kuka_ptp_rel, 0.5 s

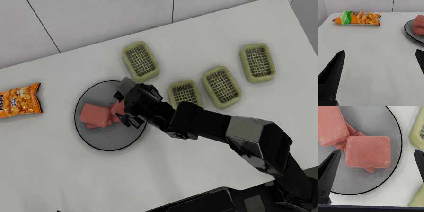R joints 51 127 -106 25 -13 9, 367 56 114, 61 39 -69, 57 -82 5, 96. L joints 0 1 -1 1 0 -1, 125 347 116, 100 2 -3, 2 -100 3, 96. Camera 75 59 905, 31 -9 -95, -28 -96 0

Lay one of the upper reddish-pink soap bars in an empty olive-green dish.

R: PTP_REL {A1 0.48, A2 1.36, A3 -0.93, A4 0.08, A5 0.00, A6 0.26}
